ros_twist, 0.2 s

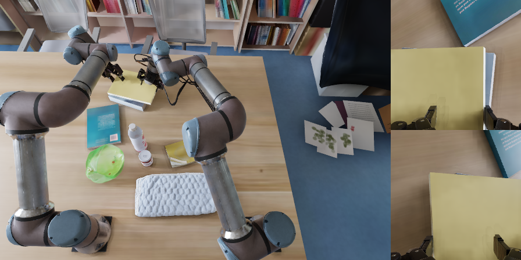R 733 185 93, 9 33 -94, 26 90 34, 84. L 783 365 91, -11 -40 -91, 23 88 -42, 66. Camera -88 -49 1037, 50 -2 -86, 0 -100 2

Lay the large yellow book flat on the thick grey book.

right_twist: {linear: {x: 0.009, y: 0.014, z: -0.015}, angular: {x: 0.00, y: 0.00, z: 0.00}}
right_gripper: {position: 0.083}
left_twist: {linear: {x: 0.009, y: 0.014, z: -0.015}, angular: {x: 0.00, y: 0.00, z: 0.00}}
left_gripper: {position: 0.065}
